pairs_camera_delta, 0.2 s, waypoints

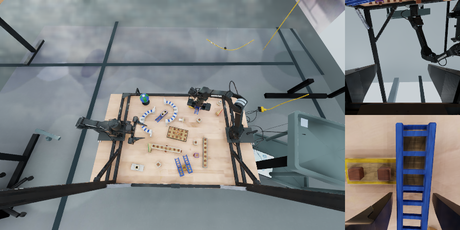R 215 -55 1126, 2 40 91, 95 28 -15, 43. L -190 114 891, 99 13 1, 12 -94 33, 80. Camera 1046, 0 -41 -91

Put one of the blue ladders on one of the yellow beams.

R: position x=+2 y=-5 z=+2 rotation rx=-0.1 ry=-0.4 rz=-0.2 grip=+1 | L: position x=+0 y=+0 z=+0 rotation rx=+0.1 ry=-0.1 rz=+0.1
